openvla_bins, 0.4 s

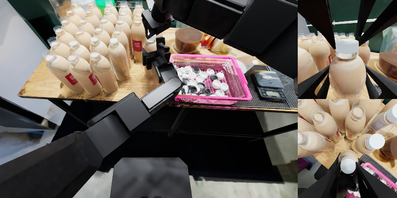R 12 -258 478, -26 18 95, 80 -51 31, 37. L 10 -228 538, -34 -82 47, 94 -29 17, 71. Base. Camera 508, 1 -50 -86

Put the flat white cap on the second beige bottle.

130 129 131 127 129 129 144 134 128 128 127 131 131 235 128 128 128
